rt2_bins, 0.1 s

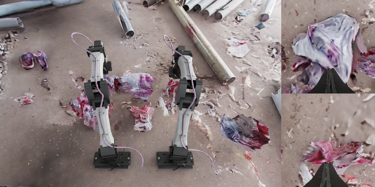R 494 -213 137, 19 -2 -98, -9 -100 0, 0. L 509 249 166, 24 3 -97, 15 -99 0, 0. Camera -144 19 915, 55 0 -84, 0 -100 0

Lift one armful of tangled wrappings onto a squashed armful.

0 128 128 128 128 128 128 255 128 128 128 127 128 128 255
